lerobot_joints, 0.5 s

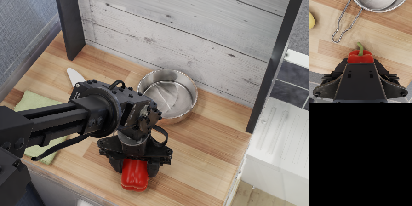R joints -4 5 40 3 42 -26, 249 -21 30, 1 0 -100, 32 -95 1, 41. Camera 18 -170 596, 50 26 -83, 46 -89 0
{"j1.pos": -3.9, "j2.pos": 4.6, "j3.pos": 40.1, "j4.pos": 3.1, "j5.pos": 42.3, "j6.pos": -25.6, "grip.pos": 72}

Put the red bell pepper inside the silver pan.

{"j1.pos": -3.3, "j2.pos": 4.4, "j3.pos": 39.9, "j4.pos": 2.6, "j5.pos": 43.0, "j6.pos": -24.7, "grip.pos": 0}
